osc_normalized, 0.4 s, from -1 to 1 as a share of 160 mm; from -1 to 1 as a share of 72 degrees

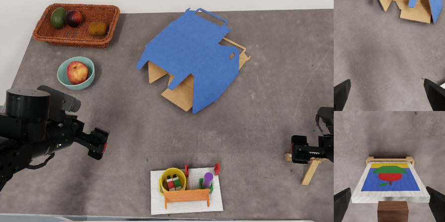R 214 -325 104, 23 -2 -97, -11 -99 -1, 87. L 262 206 192, 57 -29 -77, -45 -89 0, 87. Camera -1 1 710, 50 5 -87, 0 -100 -5

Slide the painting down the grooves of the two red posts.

[0.005, -0.002, -0.011, 0.000, 0.000, 0.000, -0.51, 0.000, 0.000, 0.000, 0.000, 0.000, 0.000, -1.00]
